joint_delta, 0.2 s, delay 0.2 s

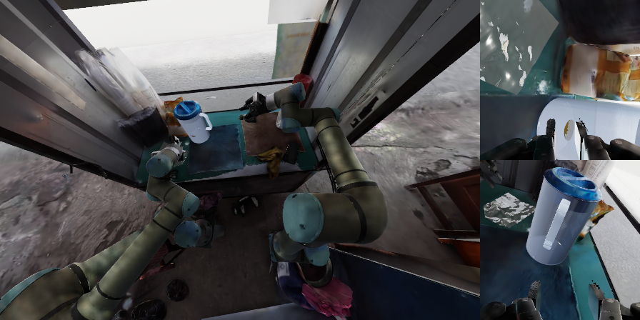R joints 94 -74 82 -118 -36 91, 622 90 1097, 14 82 -55, 94 6 33, 50. L joints 67 -127 135 -137 -58 60, 433 420 1034, 70 28 -65, 63 19 76, 22. Camera 63 11 1654, 44 9 -89, 10 -99 -5

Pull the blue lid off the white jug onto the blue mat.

R521537583229619774501 L367553553289709478501
